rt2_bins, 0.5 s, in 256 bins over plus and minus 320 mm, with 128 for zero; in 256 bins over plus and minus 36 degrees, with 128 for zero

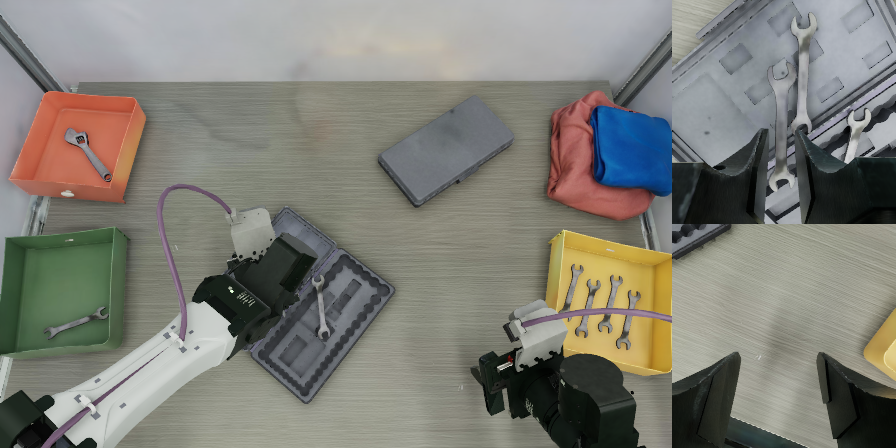R 213 -236 136, 68 29 -67, 38 -92 0, 61. L 338 105 66, 54 11 -83, 27 -96 5, 21. Camera 135 -7 863, 37 1 -93, 1 -100 0

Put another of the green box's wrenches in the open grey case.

0 128 128 128 128 128 128 85 114 111 125 134 135 127 240
